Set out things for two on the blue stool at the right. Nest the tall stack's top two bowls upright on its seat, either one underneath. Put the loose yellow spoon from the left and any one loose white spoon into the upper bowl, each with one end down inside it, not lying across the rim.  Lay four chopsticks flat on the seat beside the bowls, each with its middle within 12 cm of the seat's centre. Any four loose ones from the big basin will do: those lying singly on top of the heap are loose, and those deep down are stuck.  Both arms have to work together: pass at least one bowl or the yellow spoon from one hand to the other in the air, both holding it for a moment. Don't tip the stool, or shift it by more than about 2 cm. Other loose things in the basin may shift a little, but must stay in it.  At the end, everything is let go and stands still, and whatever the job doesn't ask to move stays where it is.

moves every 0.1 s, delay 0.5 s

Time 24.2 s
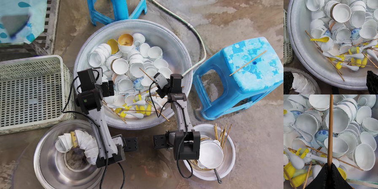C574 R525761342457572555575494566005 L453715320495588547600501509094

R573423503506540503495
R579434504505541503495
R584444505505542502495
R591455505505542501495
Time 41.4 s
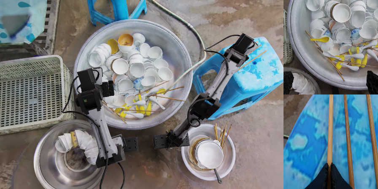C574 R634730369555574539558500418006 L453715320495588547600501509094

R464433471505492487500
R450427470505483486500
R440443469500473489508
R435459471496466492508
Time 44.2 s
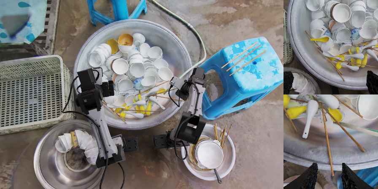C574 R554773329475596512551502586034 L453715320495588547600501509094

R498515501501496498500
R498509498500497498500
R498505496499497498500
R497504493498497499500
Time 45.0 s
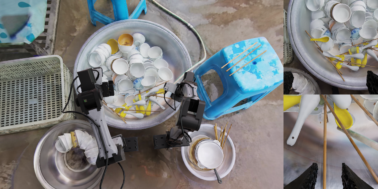C574 R551794332476596511538499593034 L453715320495588547600501509094

R497504491496497499500
R497504491496497499500
R497504491496497499500
R497504490496497499500
R497504490496497499500
R496512490496497499500
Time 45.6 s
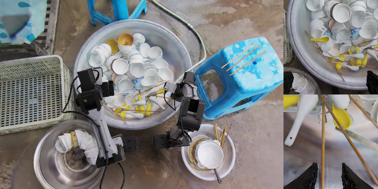C574 R551794332476596512538498593034 L453715320495588547600501509094

R494521490496497499500
R492533489496497499500
R491539489497497499500
R492536493498497499500
R494531497
R496524500
R496520498
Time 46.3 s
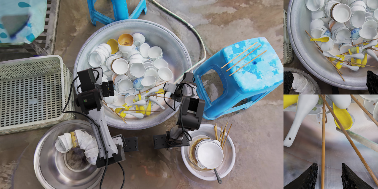C574 R550797332476596511537499593034 L453715320495588547600501509094

R496513496
R496508494
R497504493
R497504492497499499500
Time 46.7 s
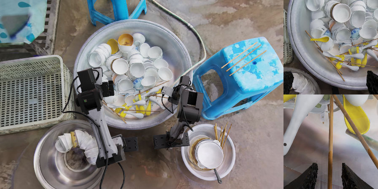C574 R548809330475596509535500594034 L453715320495588547600501509094

R497504490496499499465
R496504490496499499465
R496504489496499499487
R497504491497500499495
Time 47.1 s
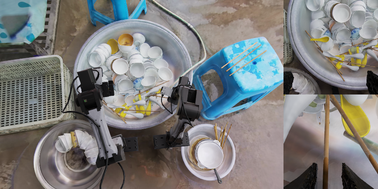C574 R548811331476596511535498594034 L453715320495588547600501509094

R497504492497500499495
R497504492497500499495
R497504492497499499495
R497504492497499500495
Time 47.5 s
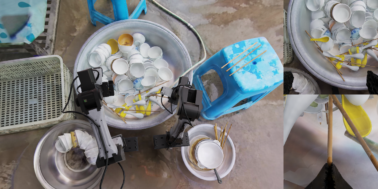C574 R548811331476596510535499594005 L453715320495588547600501509094

R497504492497499500495
R497504492497500500495
R496504492497500499495
R496504492497499500495
R497504492497500500495
R496504492497500500495
R496504492497500499495
R497504492497500500495
R497504492497500500495
R496504492497500500495
R496504492497500500495
R504497490497500500495
R511491487497500500495
R523479484
R535466479
R538447480499504500495
R533434484501507501495
R522421490504513502495
R512413495506519505495
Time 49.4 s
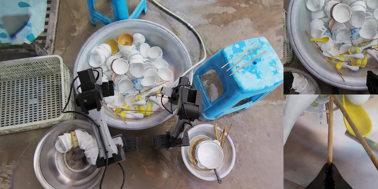C574 R550810330476596510535499594005 L453715320495588547600501509094

R505409498507524507495
R501408500508528510495
R500410500508531512495
R500410500509532512495
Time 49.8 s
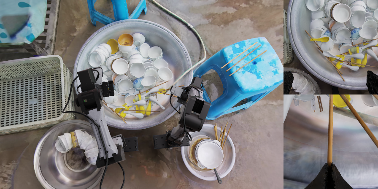C574 R562796329479596518544493590005 L453715320495588547600501509094

R501410501510533512495
R502409501511533512495
R506412503512534512495
R510414505513535511495
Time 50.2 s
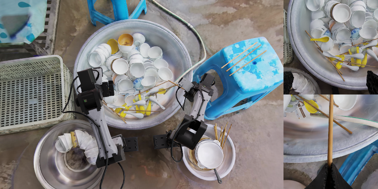C574 R569768332485592535563481575005 L453715320495588547600501509094

R518424509513537510495
R527433511513538508495
R538449517512540507495
R547462522511540506495
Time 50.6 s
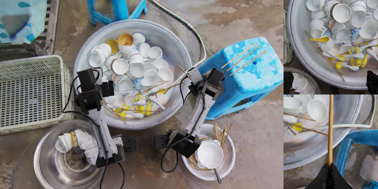C574 R572740336493586551584478549005 L453715320495588547600501509094

R557473528512541505495
R564473533515541502495
R572476537517542499495
R578477539519543496495
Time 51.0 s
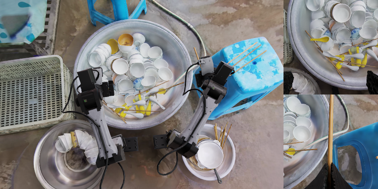C574 R578715341506576565597479515005 L453715320495588547600501509094

R583480540520543495495
R585481540520543494495
R582486538518542495495
R578491535516540497495
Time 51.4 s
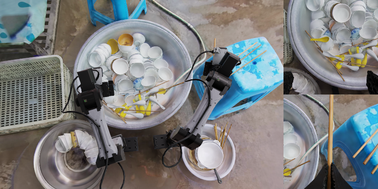C574 R592711350524573564597487478005 L453715320495588547600501509094

R562504525510533500495
R549517515505526504495
R532525503499518507495
R521528497496513508495
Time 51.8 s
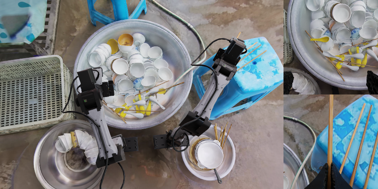C574 R614714364547568557582492443005 L453715320495588547600501509094

R513523494495509507495
R508518493495506505495
R506508494497504502495
R506501494498504500495
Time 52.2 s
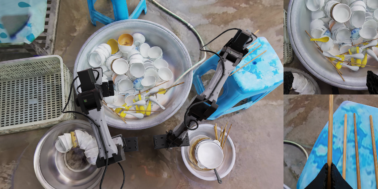C574 R632722375558567546562500422005 L453715320495588547600501509094

R506496496499503499495
R507496497500503498495
R507496497500503498495
R507498496499503498495
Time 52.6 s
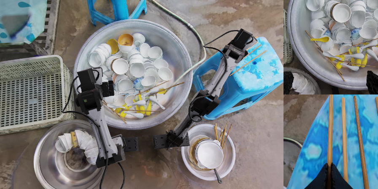C574 R634729375555573540558501419005 L453715320495588547600501509094

R507497496499503498495
R507497496499503498495
R507497497500503498495
R507497497500503498495
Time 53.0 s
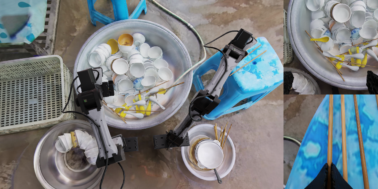C574 R633730375555574539558501418005 L453715320495588547600501509094

R507497497500503498495
R507497497500502498495
R507497497500502498495
R507496497500502498514
R507495497500502498512
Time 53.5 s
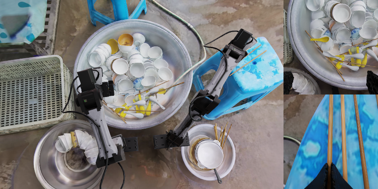C574 R633730374555574539557501418005 L453715320495588547600501509094

R503487494501502496509
R499478492502502494500
R490462487504502492500
R481444483507502488500
R462433482509499487500
R445426489512496486500
R428436498512493489507
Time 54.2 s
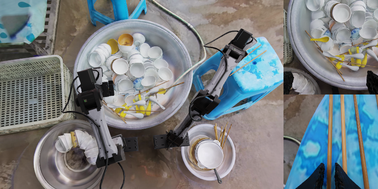C574 R633730374554574539557501418017 L453715320495588547600501509094

R422450503511491493507
R420468504508491496507
R421478503507491497500
R422487500507492498505
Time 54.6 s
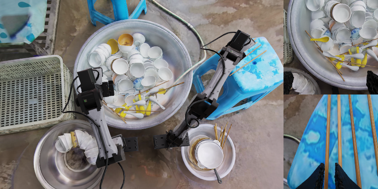C574 R626723370556572540559499419017 L453715320495588547600501509094

R422491498508492499500
R426498497510493499500
R429503498511493499500
R433513498511494500500
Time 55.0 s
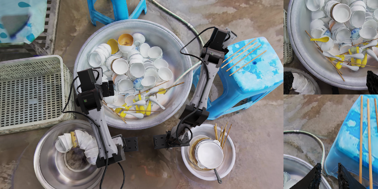C574 R598712373551567553570503429025 L453715320495588547600501509094

R436517501511495501500
R438520502512495501500
R439521503513495502500
R438521503514495502500
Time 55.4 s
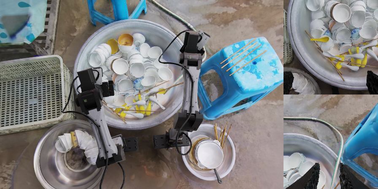C574 R569718374540569560581504441029 L453715320495588547600501509094

R438519504514495503500
R437519506515494504500
R436524508513494504500
R435533509511494504500
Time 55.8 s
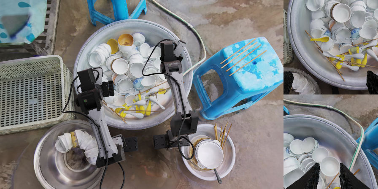C574 R541736372529571564588506454029 L453715320495588547600501509094

R434539509509494504500
R434541508509494504500
R434538508510494504500
R439540513510495504500
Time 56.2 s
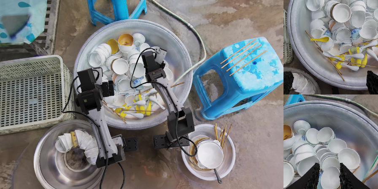C574 R521745371519568570593512464029 L453715320495588547600501509094

R446542516509496504500
R461541522509498504500
R470534529509499504500
R477520533511500505500
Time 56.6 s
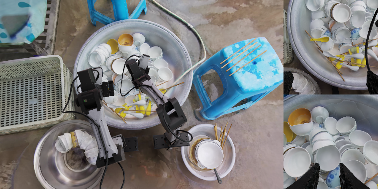C574 R499762371507568573596516476029 L453715320495588547600501509094

R480511535511500506500
R486504530510501505500
R489501525508500504500
R493496519507500503500
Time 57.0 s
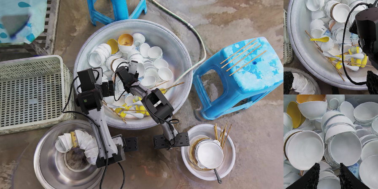C574 R484783372502569573597516483029 L453715320495588547600501509094

R496492516506500502500
R497490514505500501500
R497490513505500501500
R497491512505500501500
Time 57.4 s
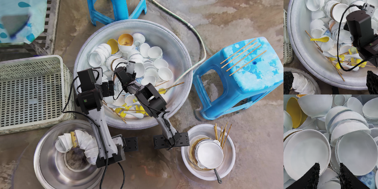C574 R479793378499566575597519484029 L453715320495588547600501509094

R498492511504500500500
R498493510504500500500
R498493510504500500500
R498493510504500500500
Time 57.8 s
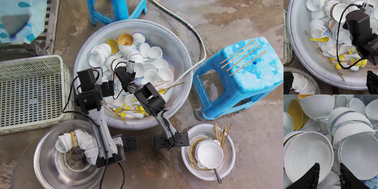C574 R478793380498565576596521484029 L453715320495588547600501509094

R499493510504500500500
R499493510504500500500
R498493510504500500500
R499493510504500500500
R499493510504500500500
R499494510504500500500
R499493510504500500500
R499501514503501499500
R499508518503501499500
R500518523503501499500
R502524525503500498500
R502521525503500499500
R500516524504500499500
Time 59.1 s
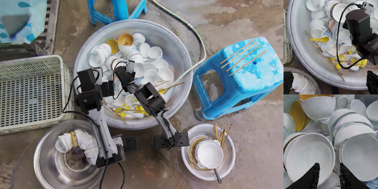C574 R478793380498564577596522485029 L453715320495588547600501509094

R497507522505499500500
R496503520505499501500
R497499516505499501500
R498496513505500500500
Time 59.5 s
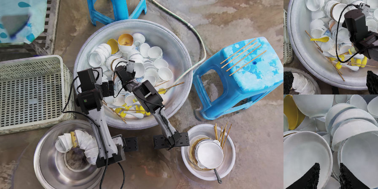C574 R479801384500565576597520483029 L453715320495588547600501509094

R499494512505500500500
R498493511505500500500
R498494511504500500471
R499494510504500500471
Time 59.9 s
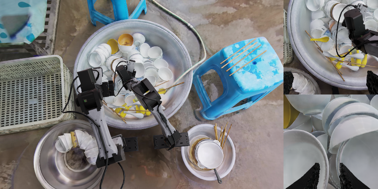C574 R479807387500565576597520483029 L453715320495588547600501509094

R500495510504500499489
R502498507503501498500
R502498507503501498500
R502498507503501498500
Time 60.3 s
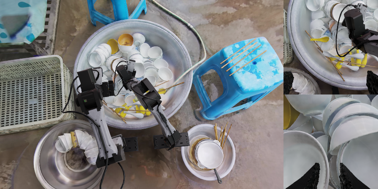C574 R479807388499565576597520484020 L453715320495588547600501509094

R502498507503501498497
R502498507503501498497
R502498507503501499497
R503498506
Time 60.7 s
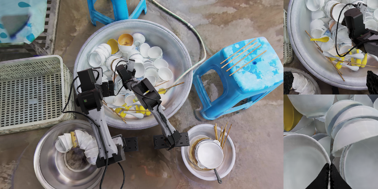C574 R478806389498564577596521485004 L453715320495588547600501509094

R503498505
R504498504
R504498504
R504498504
R504498504
R503498504
